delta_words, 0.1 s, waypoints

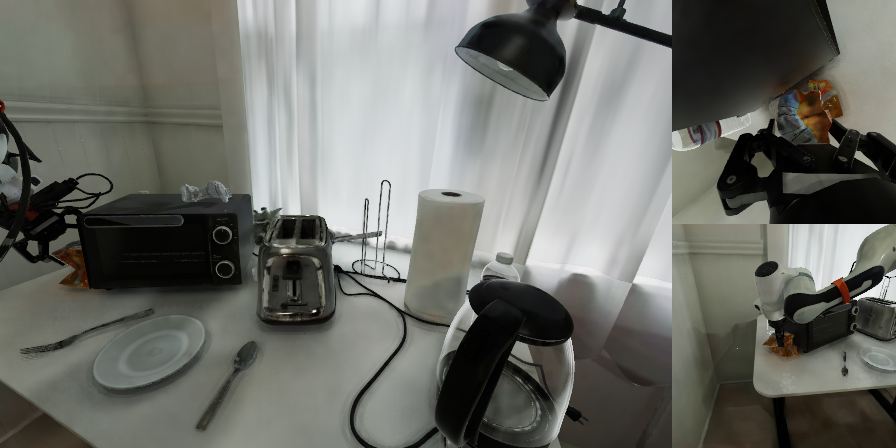R -674 336 664, 33 88 34, -36 45 -82, 84. Camera 416, 1 34 94, 100 -2 0

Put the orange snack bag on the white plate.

R left 1 down 7 away 10 tipaway 1 ccw 1 open 1
